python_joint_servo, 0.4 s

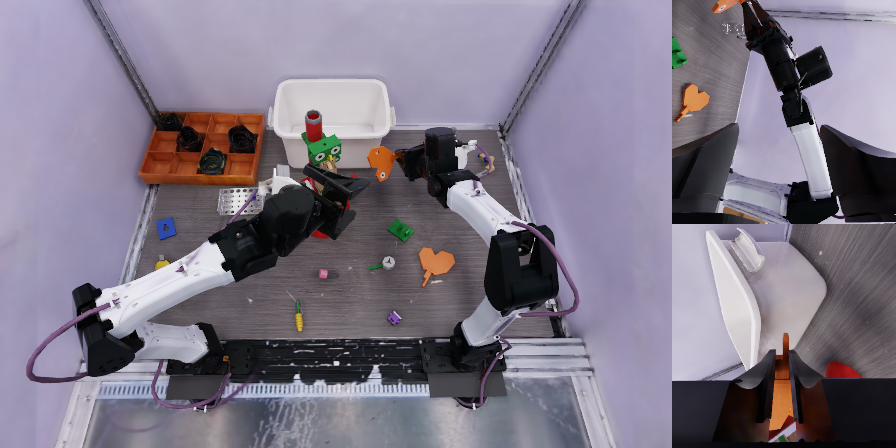R joints 12 95 68 -6 4 84, 479 -174 192, 84 11 -53, -50 -22 -84, 14. L joints -59 71 68 -15 -22 -94, 241 -35 344, 77 -57 -29, 21 -21 96, 84. Camera -171 7 968, 49 -1 -87, -1 -100 0
right.servo_j([0.202, 1.659, 1.195, -0.110, 0.076, 1.462])
right.gripper.move(0.014)
left.servo_j([-1.033, 1.247, 1.190, -0.267, -0.376, -1.639])
left.gripper.move(0.084)

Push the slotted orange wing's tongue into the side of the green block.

right.servo_j([0.274, 1.379, 0.859, 0.466, -0.281, 1.575])
right.gripper.move(0.000)
left.servo_j([-1.005, 1.273, 1.229, -0.296, -0.365, -1.741])
left.gripper.move(0.085)
